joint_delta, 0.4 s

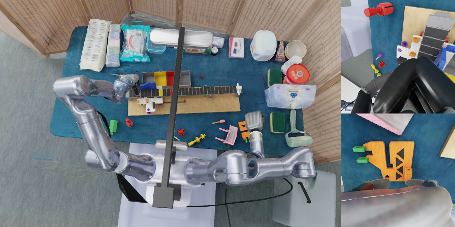R joints 10 -72 2 -105 -65 70 -72, 290 -417 61, 7 -25 -97, 96 29 0, 31, tips -12 98 120, -23 130 134, -28 81 85, -45 82 78, -63 85 73. L joints -95 -45 6 -114 -60 30 65, 363 189 173, -35 -42 -84, 87 18 -45, 20, tips -5 93 117, 14 117 145, 16 84 79, 34 89 74, 51 87 66. Camera -70 -10 1304, 29 3 -96, 9 -100 0

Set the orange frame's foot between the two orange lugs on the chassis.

R501500500500500501501501 L415476553612048483890505t500500500i500499500
